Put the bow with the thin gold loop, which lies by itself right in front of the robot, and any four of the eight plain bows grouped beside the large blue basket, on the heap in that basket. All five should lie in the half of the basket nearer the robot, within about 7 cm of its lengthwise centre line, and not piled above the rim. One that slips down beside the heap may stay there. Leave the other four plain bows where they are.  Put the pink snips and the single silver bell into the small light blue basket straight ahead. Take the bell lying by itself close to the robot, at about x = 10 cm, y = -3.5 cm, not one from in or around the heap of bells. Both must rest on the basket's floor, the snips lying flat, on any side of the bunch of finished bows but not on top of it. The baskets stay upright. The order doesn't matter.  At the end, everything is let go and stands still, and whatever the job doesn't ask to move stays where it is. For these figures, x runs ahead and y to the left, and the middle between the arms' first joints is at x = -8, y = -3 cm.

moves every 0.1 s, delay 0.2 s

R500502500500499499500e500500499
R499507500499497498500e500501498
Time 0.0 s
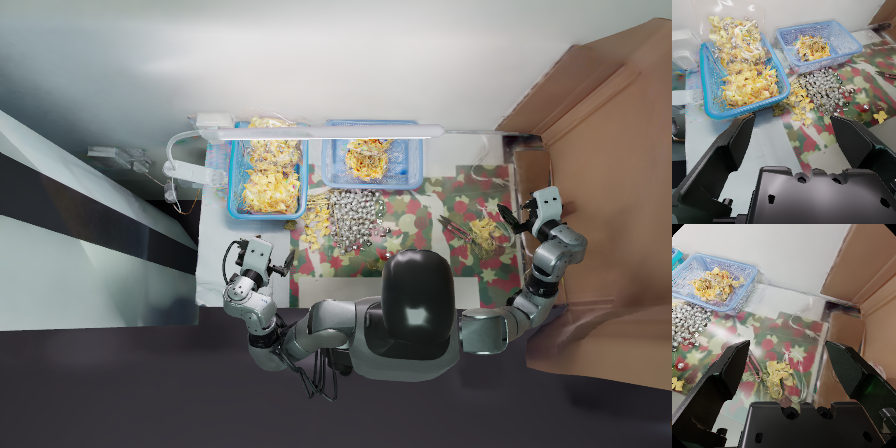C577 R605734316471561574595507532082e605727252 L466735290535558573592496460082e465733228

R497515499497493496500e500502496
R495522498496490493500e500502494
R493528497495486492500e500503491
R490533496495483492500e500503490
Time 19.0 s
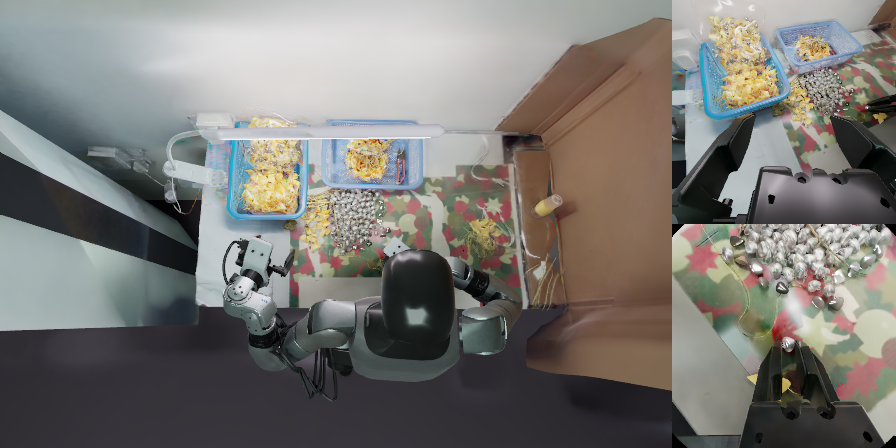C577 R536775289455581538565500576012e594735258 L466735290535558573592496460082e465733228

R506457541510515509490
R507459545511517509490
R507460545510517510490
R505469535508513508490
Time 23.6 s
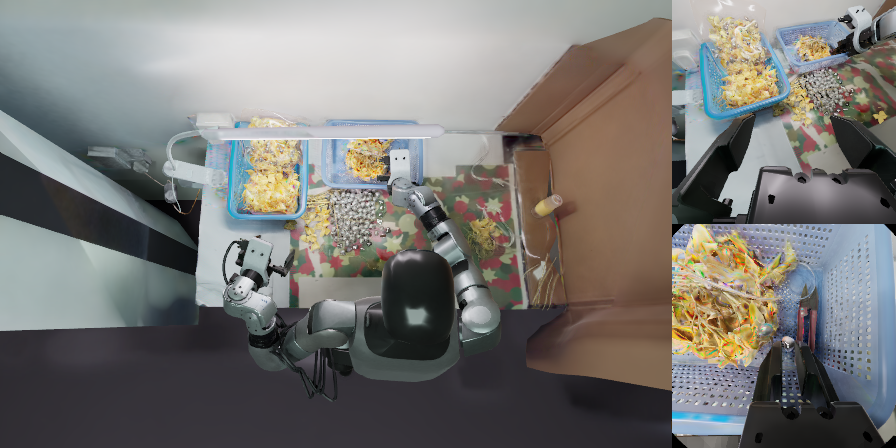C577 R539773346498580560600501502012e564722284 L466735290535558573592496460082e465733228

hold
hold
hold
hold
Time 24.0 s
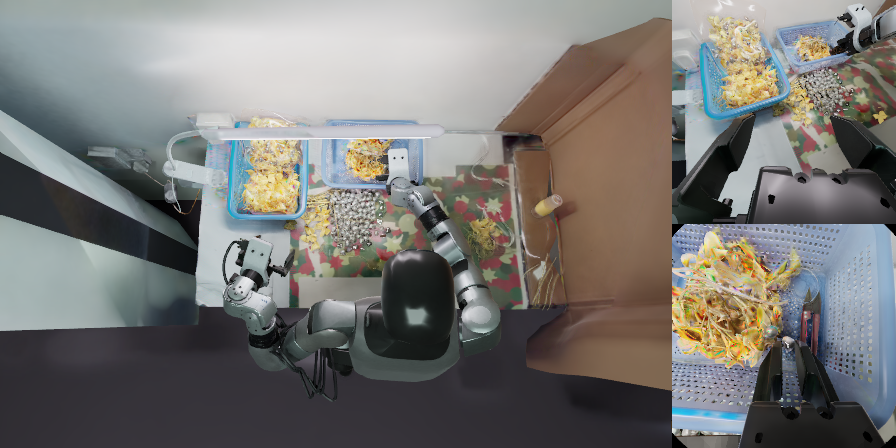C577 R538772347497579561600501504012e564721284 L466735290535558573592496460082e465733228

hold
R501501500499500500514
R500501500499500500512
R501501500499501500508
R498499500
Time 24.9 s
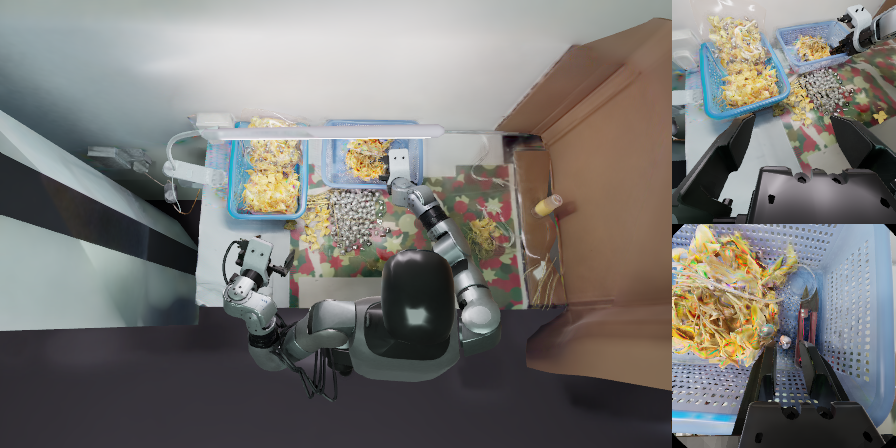C577 R539772347498580560600500504022e564721284 L466735290535558573592496460082e465733228

R501478499504500500500
R504470497505501500500
R510460492508498501500
R516453487511496501500
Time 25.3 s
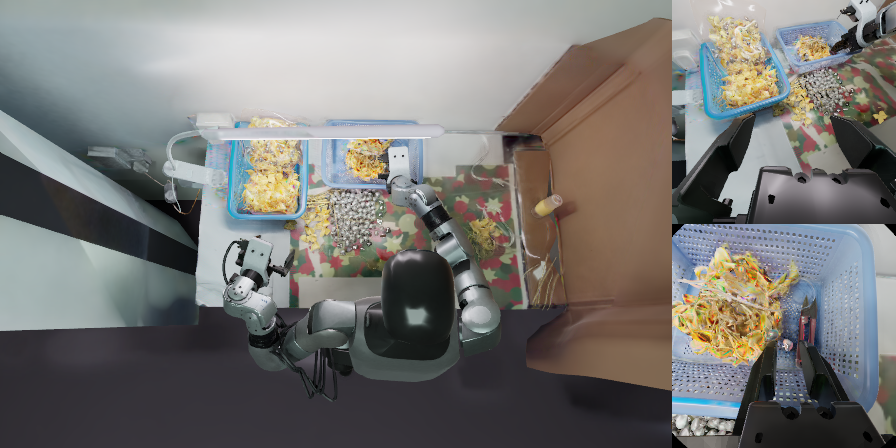C577 R539766347497577564600500504022e568723283 L466735290535558573592496460082e465733228

R526452481513494502500
R529454476514492503500
R533456475514491503500
R532456475514491502500
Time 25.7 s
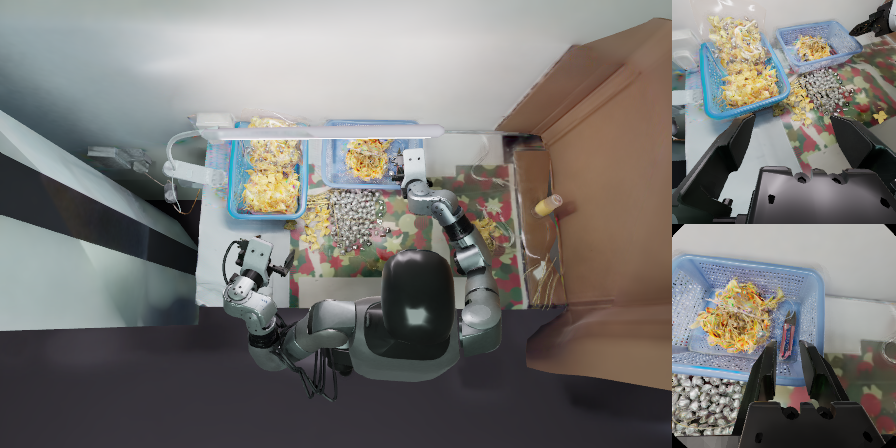C577 R547753343493569573600500509022e579726279 L466735290535558573592496460082e465733228

R528462478512492502500
R523468481511493503500
R516478487507495503500
R513484491505497502500
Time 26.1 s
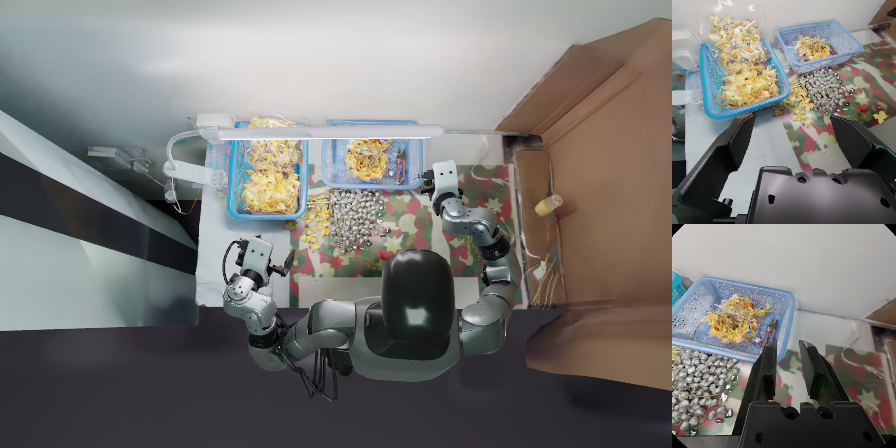C577 R560738334484555582598499519022e594726271 L466735290535558573592496460082e465733228

R507492495502499502500
R506498498
R504500499
R505502500
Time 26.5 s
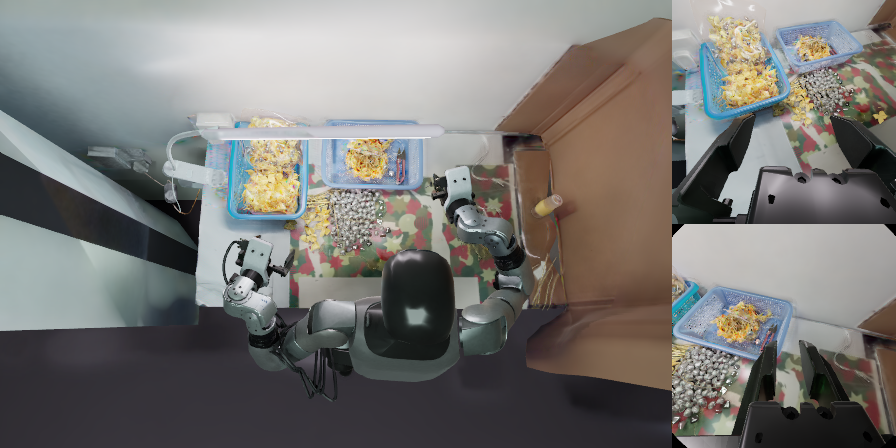C577 R562733332480550584597500523022e599725267 L466735290535558573592496460082e465733228

R505502500
R506502500
R505502500
R503501500
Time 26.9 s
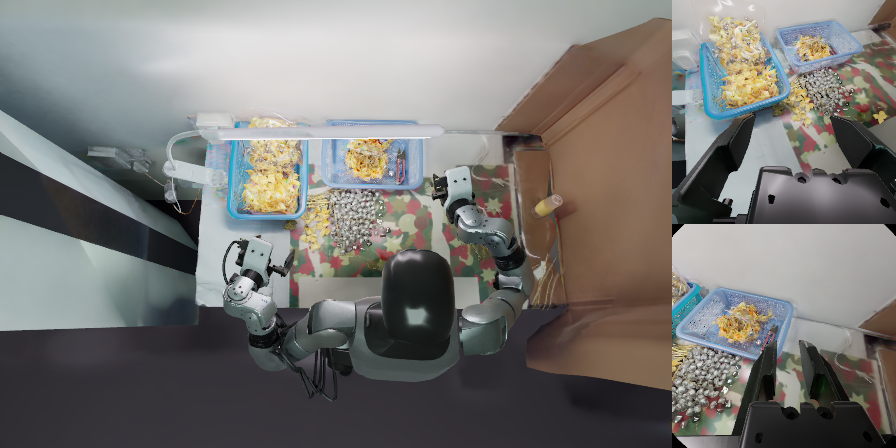C577 R562733332480550584597500522022e599725267 L466735290535558573592496460082e465733228

hold
hold
hold
hold
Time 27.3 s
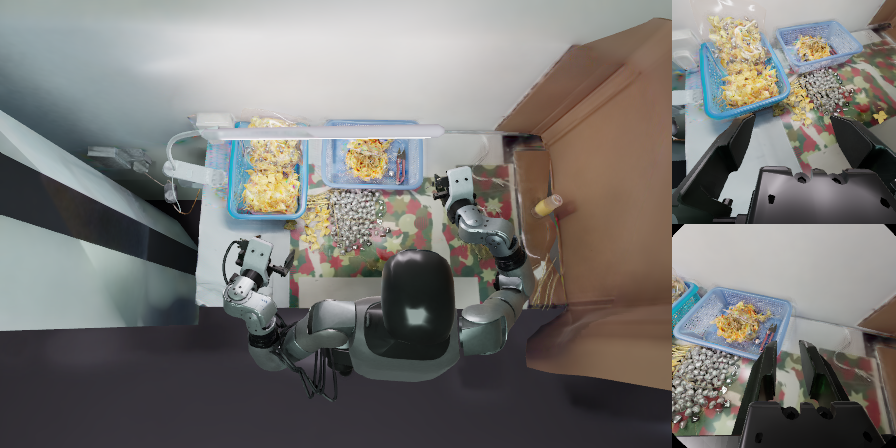C577 R563734332481551584598501522022e599725267 L466735290535558573592496460082e465733228

L500503501e500500500
L500510502498502502500e502501499
L501520505496505503500e503503498
L503531506494508505500e505504497
L506541507493510507500e507505496
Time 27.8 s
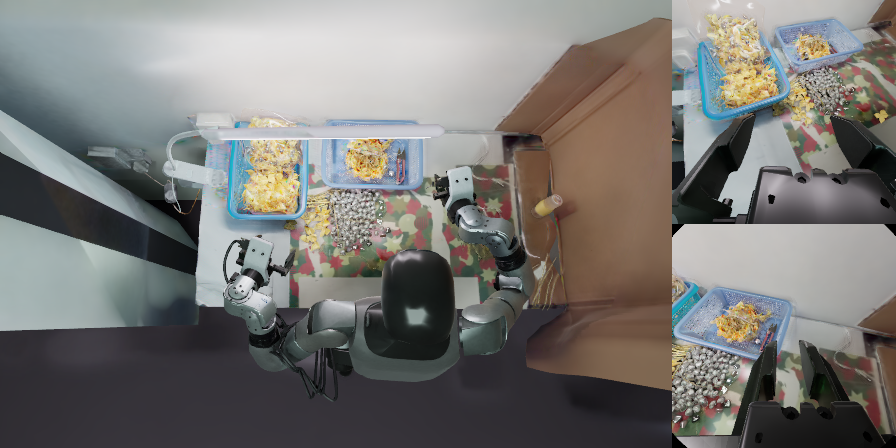C577 R563734332481551584598501522022e599725267 L467738291536560571590496457082e466734228

L512548506494514507500e509506495
L519551504494516507500e509506495
L525551501496518506500e510506495
L530547499497518505500e509505495
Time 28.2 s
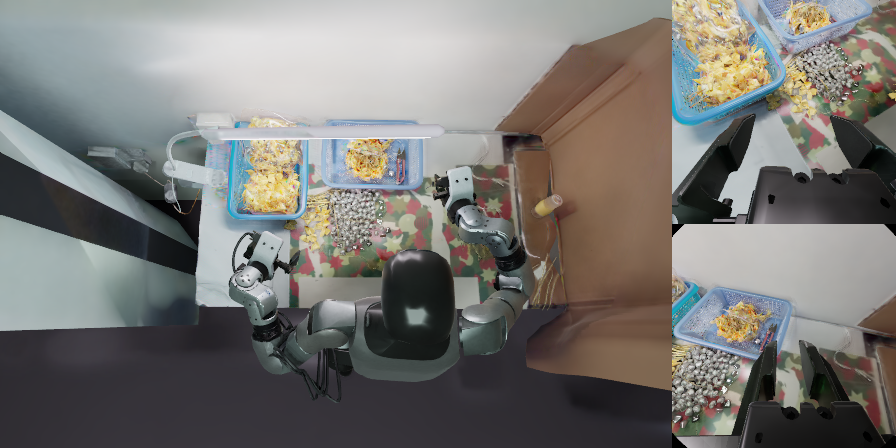C577 R563734332481551584598501522022e599725267 L470753293541568561584498445082e468735227

L531541496498517503500e509504495
L529531495499514502500e507503496
L521520496500510501500e505502497
L512509498501505500500e503501498
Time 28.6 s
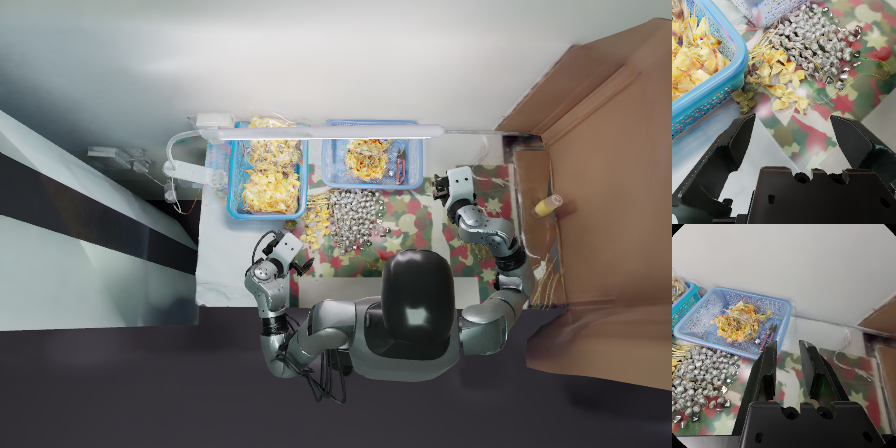C577 R563734332481551584598501522022e599725267 L478767292548571551573499432082e470737225

L505503499
hold
hold
hold
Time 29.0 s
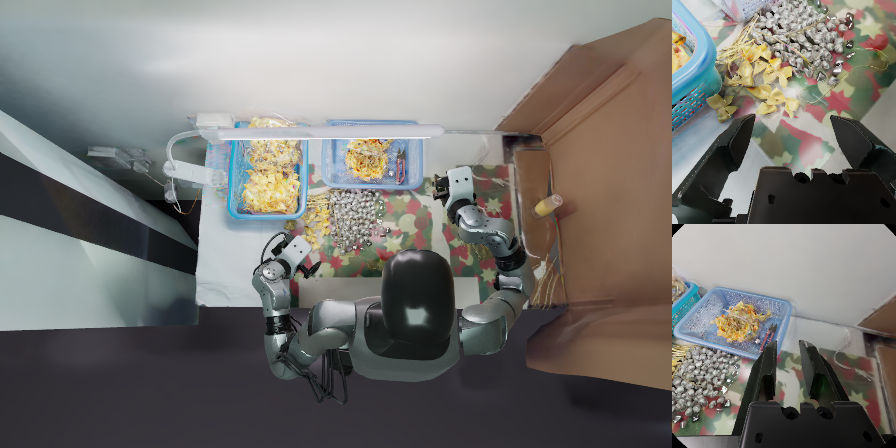C577 R563734332481551584598501522022e599725267 L482771291551571548569500428082e472737225

L503500502500502500494
L505500504500503500494
L505500506500503501488
L505501505500503501488
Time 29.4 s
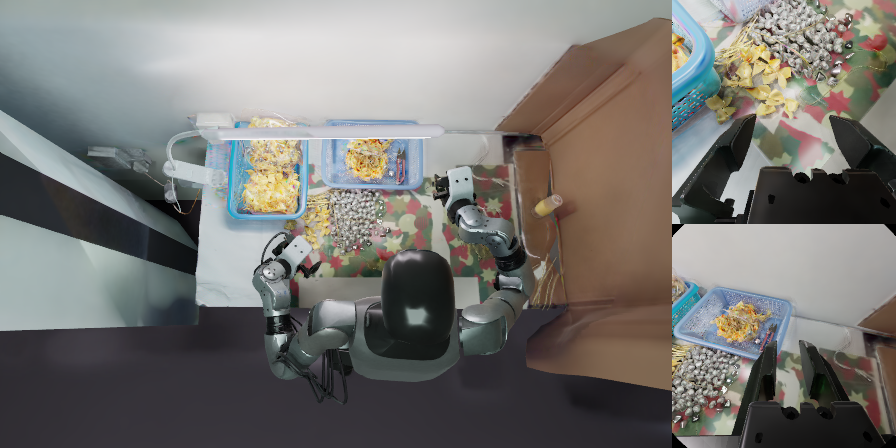C577 R563734332481551584598501522022e599725267 L483771292552571548568500427077e471738225

L505501505500503501488
L505501506500503500488
L503505505500502500488
L502510503500501500488
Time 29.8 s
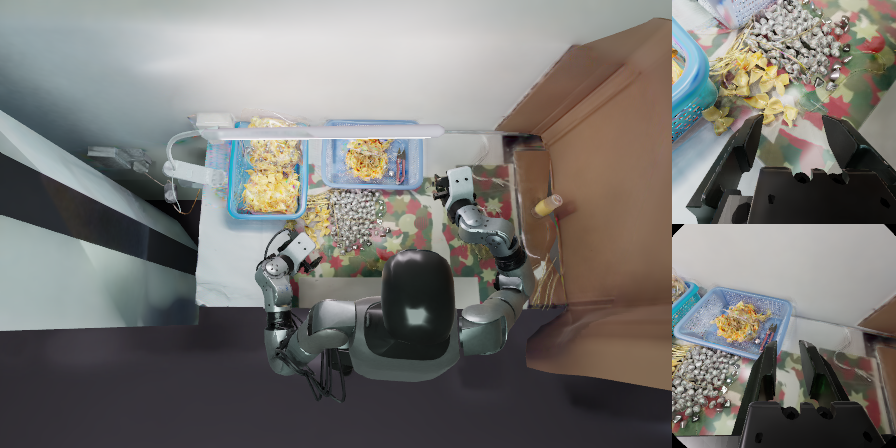C577 R563734332481551584598501522022e599725267 L485771294553571546565500424059e471738227

L501514502500500501488
L501516502500500501488
L501513502500500501488
L501510502501501500488
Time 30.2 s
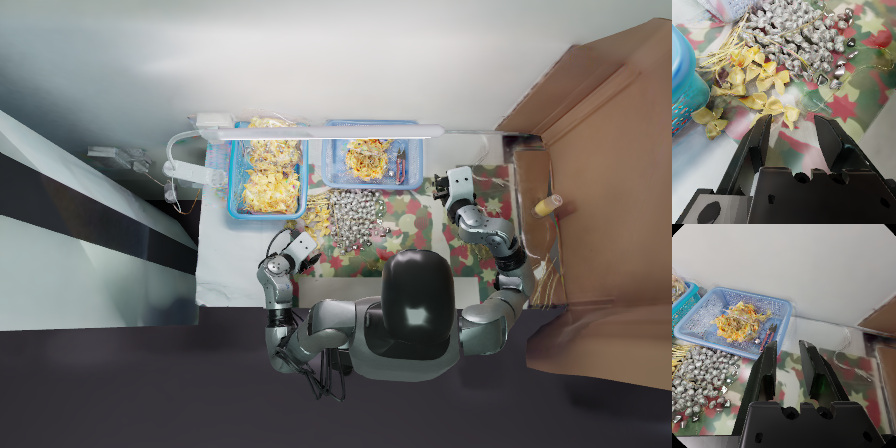C577 R563734332481551584598501522022e599725267 L485775294553572545565499424044e471739228

L501508501501501500488
L501505501501501500491
L501503500500500500495
L500502500499499500488
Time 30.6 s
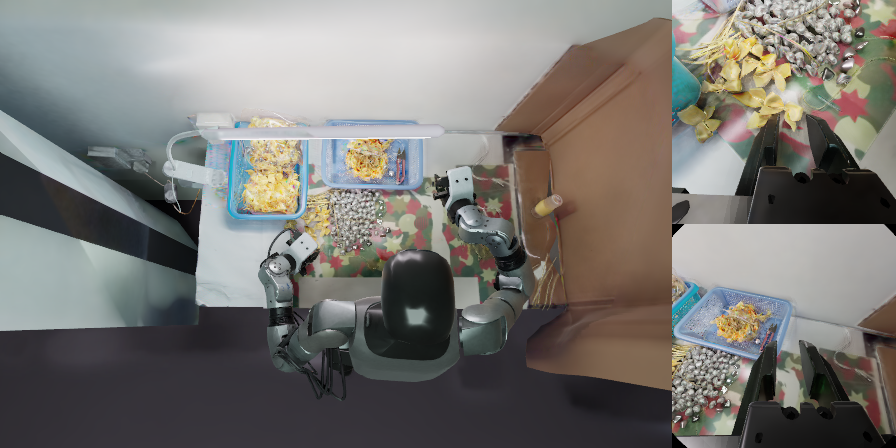C577 R563734332481551584598501522022e599725267 L486778295554571545564500423027e472740228

L499502500499499500488
L498502500499499501490
L498502500499499501492
L498502500499499501494
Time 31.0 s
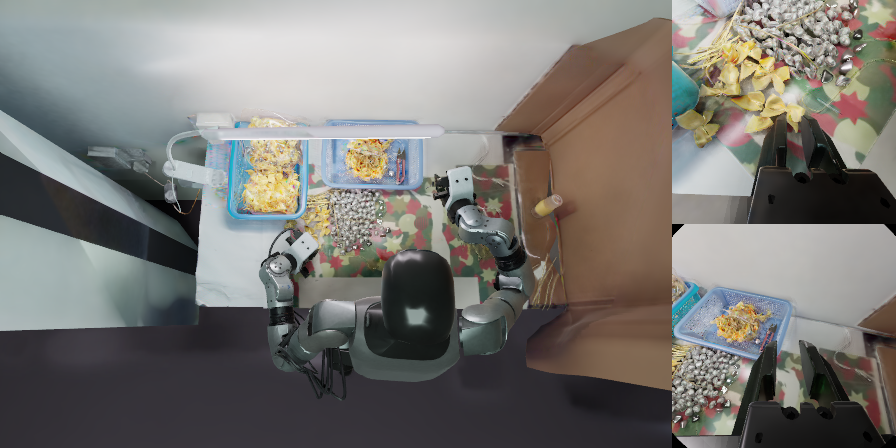C577 R563734332481551584598501522022e599725267 L486778295554571545564500423011e472740229

L498502500499499501495
L498502500499499501495
L498502500499499501495
L497492499500498500504
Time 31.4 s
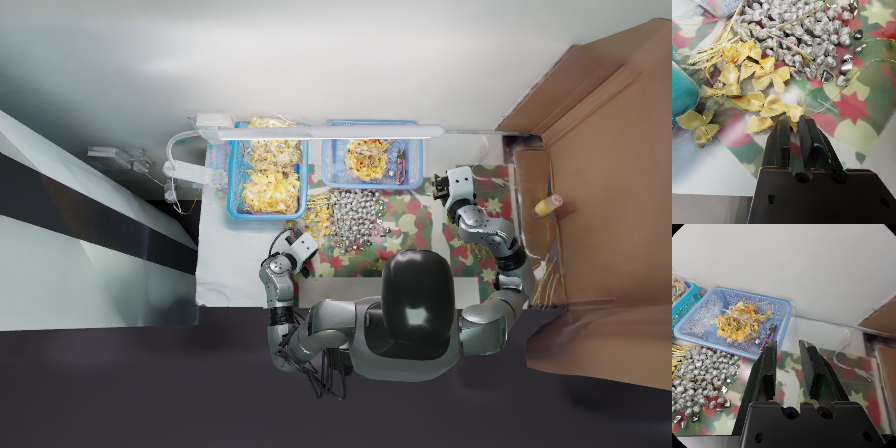C577 R563734332481551584598501522022e599725267 L486778295554571545564501423010e472740228

L497483498
L494463496504491497500
L493447496508486495500
L490440508510482493500
L488440523511481493500
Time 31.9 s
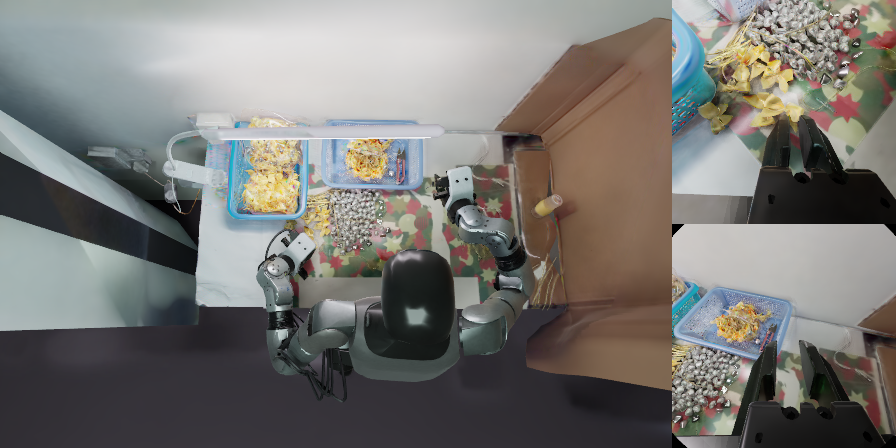C577 R563734332481551584598501522022e599725267 L484771294551570550570501429010e472739227

L485446532509481492500
L483452534508481492500
L485465526505484494500
L489476518503488495500
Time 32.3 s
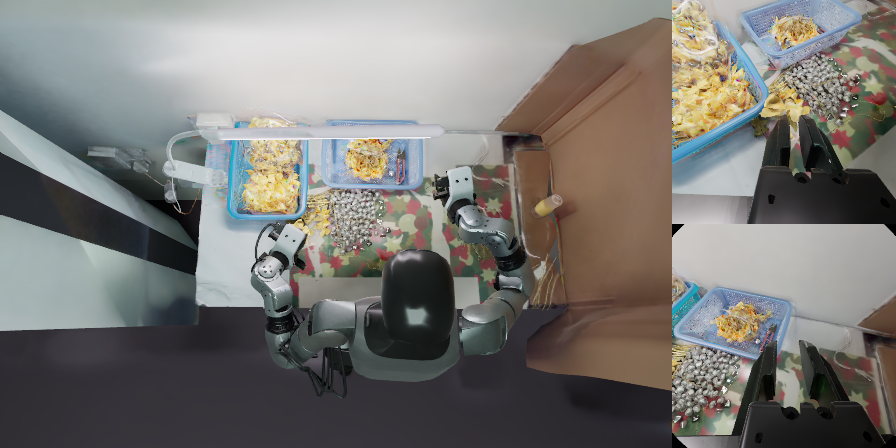C577 R563734332481551584598501522022e599725267 L479751302542558569584503446010e471740231

L495488508501493497500
L498494503501497498500
L501498500
L501498501
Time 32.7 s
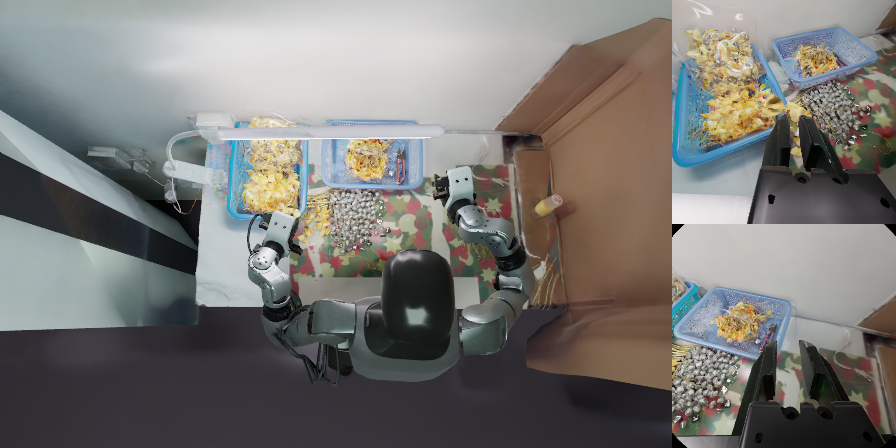C577 R563734332481551584598501522022e599725267 L475743308535554577591500459010e469741241

L502498501
L502498501
L501498501
L501498501
hold
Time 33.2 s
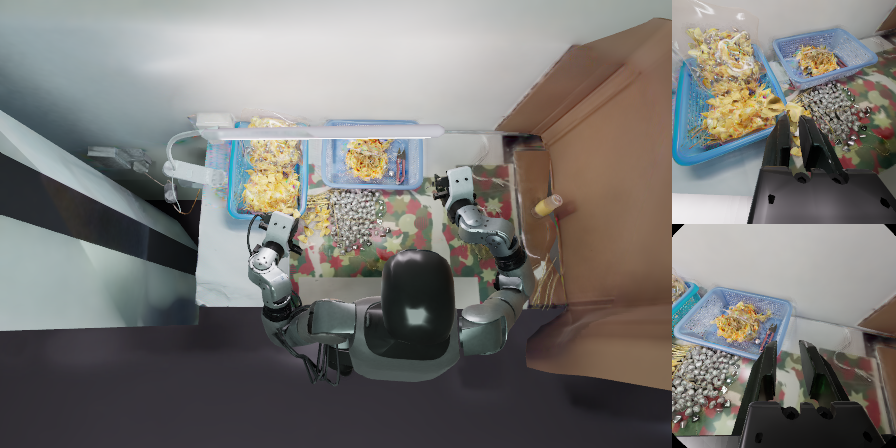C577 R563734332481551584598501522022e599725267 L476743308535553577591499459010e469741241

hold
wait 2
L498501503e499500502
L494505511499496498500e501501508
L489511521498491497500e502503517
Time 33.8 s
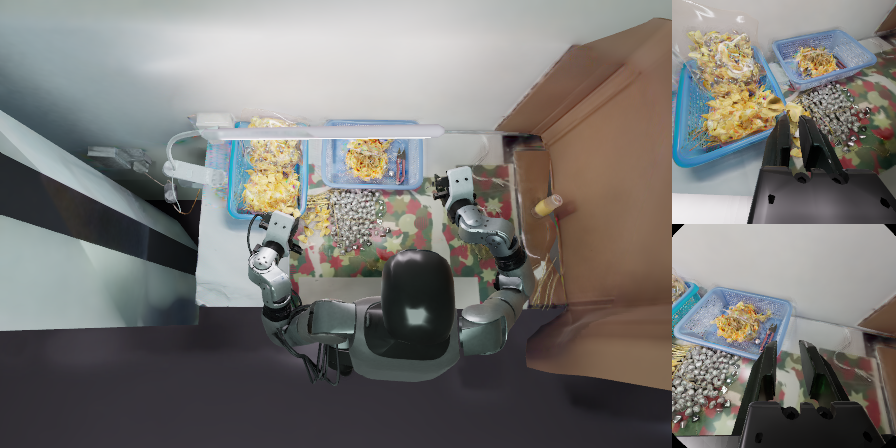C577 R563734332481551584598501522022e599725267 L476743308535553577591500459010e469741242

L485518531495487496500e504504525
L482526536492485496500e506503531
L482532539489484497500e508501535
L485536538487484500500e509499536
